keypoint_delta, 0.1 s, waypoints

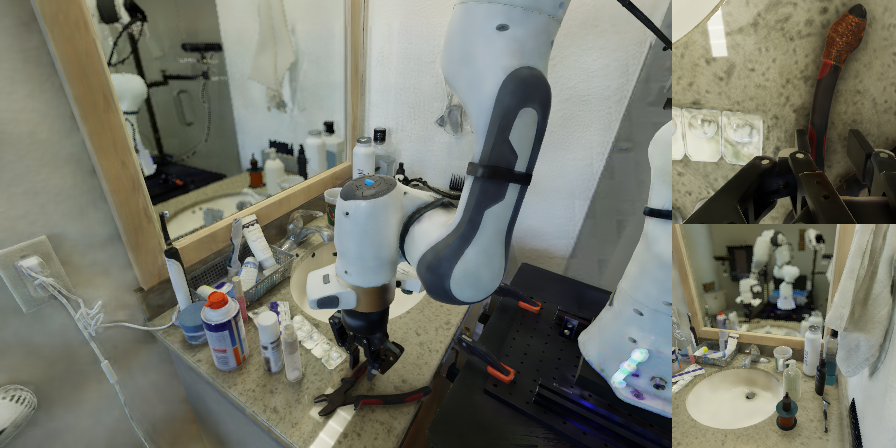R 39 501 385, 0 100 0, 76 0 -64, 34. Camera 524, -1 48 88, 100 2 0

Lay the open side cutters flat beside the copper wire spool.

R493506501527501478475500522
